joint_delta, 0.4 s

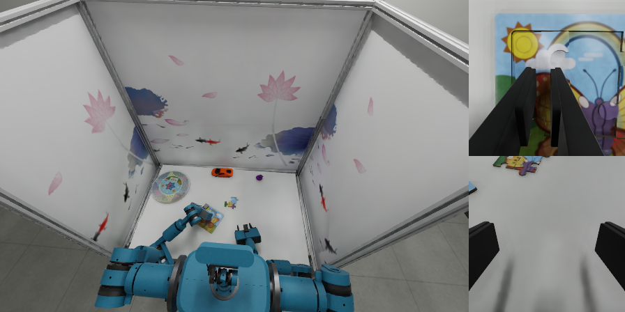R joints 115 -88 2 110 -24 -94 -109, 374 -73 59, 76 19 -63, 25 -97 1, 72. L joints -102 -90 141 -115 0 101 -24, 465 192 18, 34 -18 -92, -47 -88 0, 10. Camera -83 -29 1294, 65 4 -76, 8 -100 1

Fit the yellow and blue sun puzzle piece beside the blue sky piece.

L500500499500501501501511
